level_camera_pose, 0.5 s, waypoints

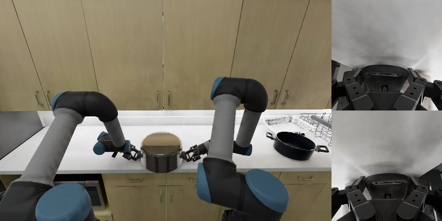R 157 773 887, -84 55 2, -5 -4 -100, 74. L -212 775 901, 84 54 -7, 5 5 100, 74. Camera 800, 0 41 91, 100 0 0
R539693472416555502495496400074 L447694475584554493505505600074

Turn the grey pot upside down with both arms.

R539694473416555499498496400035 L447694475584555496502505600034
